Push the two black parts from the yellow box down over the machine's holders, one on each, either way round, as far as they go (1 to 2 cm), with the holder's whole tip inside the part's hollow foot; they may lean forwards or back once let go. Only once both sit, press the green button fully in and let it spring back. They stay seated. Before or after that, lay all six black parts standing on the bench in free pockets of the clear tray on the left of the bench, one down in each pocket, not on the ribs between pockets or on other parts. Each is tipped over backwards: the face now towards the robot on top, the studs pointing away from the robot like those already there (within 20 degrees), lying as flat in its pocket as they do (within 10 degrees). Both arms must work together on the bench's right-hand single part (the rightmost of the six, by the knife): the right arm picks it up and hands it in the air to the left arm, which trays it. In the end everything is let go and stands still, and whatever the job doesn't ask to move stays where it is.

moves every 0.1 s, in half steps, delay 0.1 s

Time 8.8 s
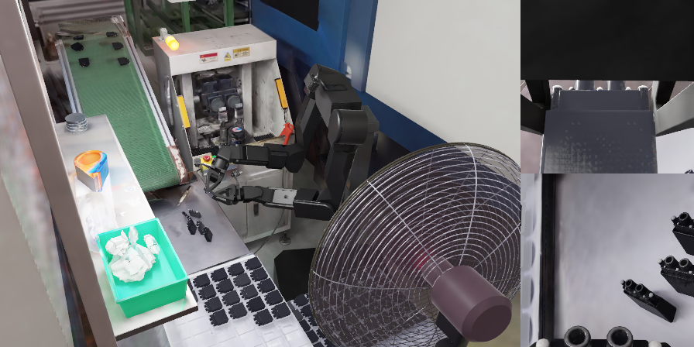C534 R448781631464554424477574563048e534776698 L453784630403489477477574563059e565782605

R502496496 L494494495498500502485e481496474
R502494496 L492494497496504502490
R500496496 L492496499498502502490
L494496497498500500490
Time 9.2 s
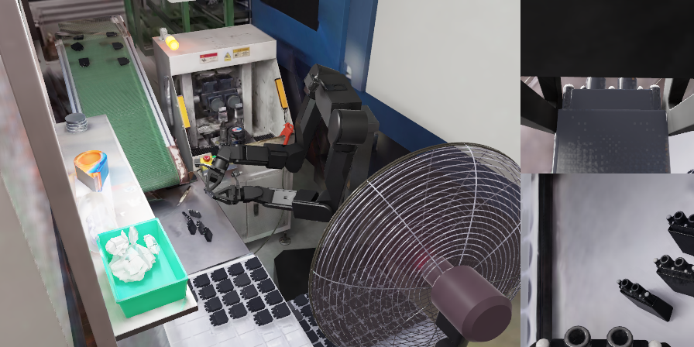C534 R447781631464554424478574563047e534776698 L453784630403489477476574563047e564782603

L494496497
L494496497
L496496498
L496496498
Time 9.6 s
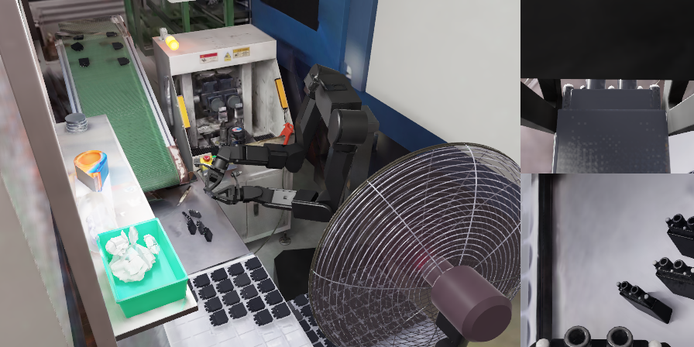C534 R447781631463554424478574563047e534776698 L453784630403489477477574563047e563782603

L496496496
L496496496
L496496498
R502498498 L496496498
R502498498 L496496498
L496496498
R502498496500498500514 L496496498
R502498496500498500509 L496496498
R502500498502500500524e487496527 L498496498
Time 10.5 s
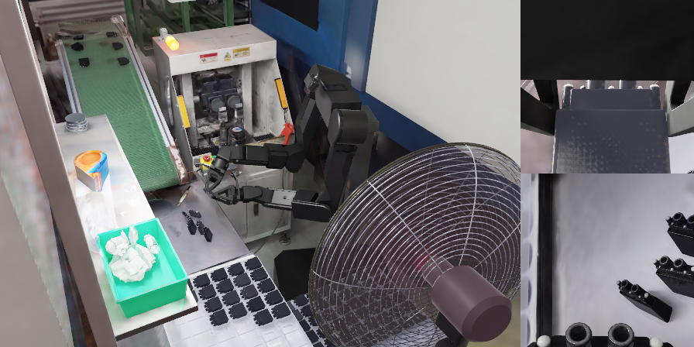C534 R448781631464554424478574563053e534776698 L452784630403489478477574563047e563782602

R498498500500502500517e482496534 L504498498
R500494514504498504511 L500510484e491496477
R493484523 L494520467e486494466
R501476524 L495510437
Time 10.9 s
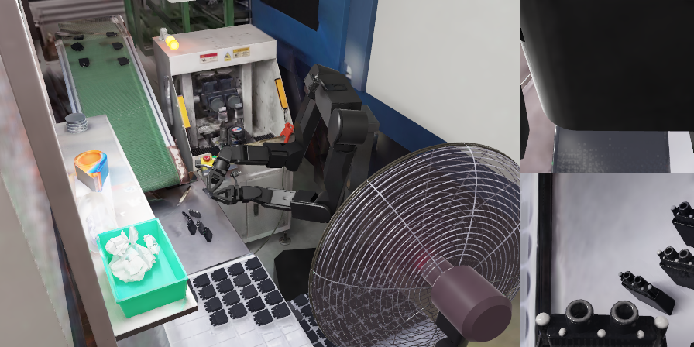C534 R449781630465555424476574563073e533776702 L452784628403489478477574564047e562781600

R507478529e493498545 L506496416
R502482549502504500500e489496565 L521478390510496499490
R501492564510498503500 L529468366521490494490
R487516547529486511500 L536462359530482487490
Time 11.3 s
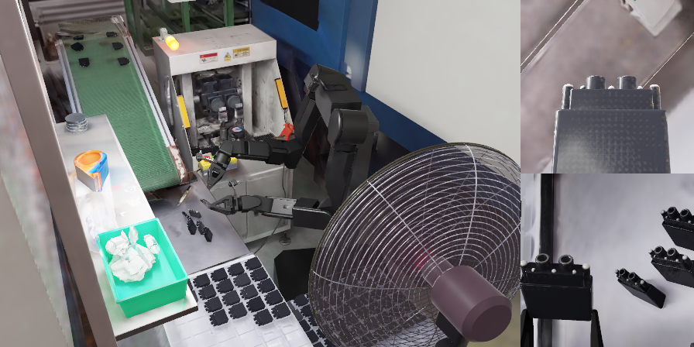C534 R450778638465555425476573564073e531775709 L452786611403494477479572566047e564779587

R473542529550478518500 L534456361538478484490
R460566520566472522494 L531446369542478485490
R462580518568470520494 L531446367542478485490
R465590520569472516492 L532446363540478486490
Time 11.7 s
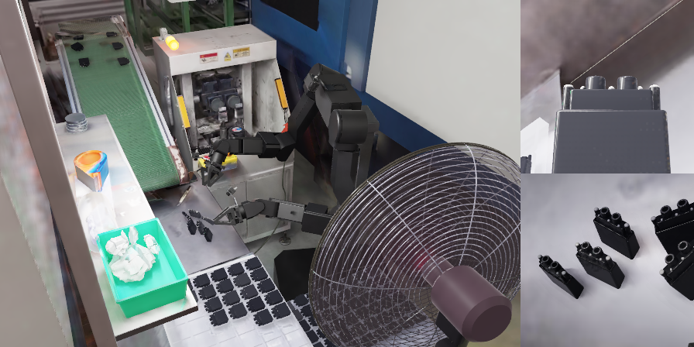C534 R444783644466573441454542578069e521769718 L458782584408519465480554582047e573776573

R465588522566474518500 L532450363540478484490
R464574512549482512500 L532454363538478482490
R467564504532490506500 L530450361536476484490e512470451
R472548499516498502500 L526448358538476484490e501468452
